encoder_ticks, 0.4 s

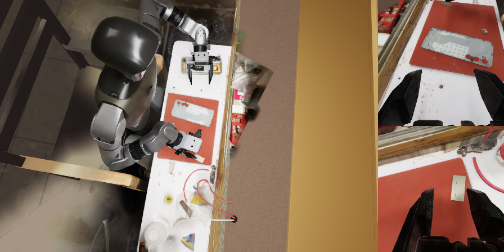R joints -7 -18 31 -34 63 46 -73, 237 -77 38, 69 -3 -73, -6 -100 -1, 38. L joints 25 67 3 -9 -34 -13 -57, 164 172 74, 29 -79 -53, -94 -35 1, 62. Camera 268 -267 1024, -9 26 -96, 94 33 0
1969,1844,2400,1656,2768,2566,1222,38,2332,2812,2080,1941,1663,1905,1397,62

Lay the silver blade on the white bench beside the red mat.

1991,1883,2399,1677,2711,2532,1197,37,2332,2812,2080,1941,1663,1905,1397,64
